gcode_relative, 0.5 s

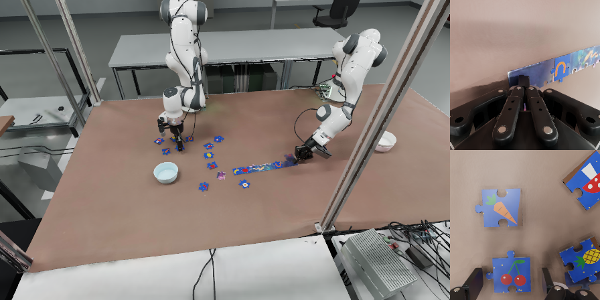R 386 -611 14, -1 -1 -100, -98 -18 1, 69. L 588 7 16, 1 -57 -82, 1 -82 57, 0. Camera 1492 -486 987, -73 9 -68, 12 99 0

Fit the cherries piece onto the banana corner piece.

T1 G91 G1 X0.1 Y-0.1 Z0.0 A0.0 B0.0 C0.0 S69.2
T2 G91 G1 X0.0 Y0.0 Z0.0 A0.0 B0.0 C0.0 S0.0
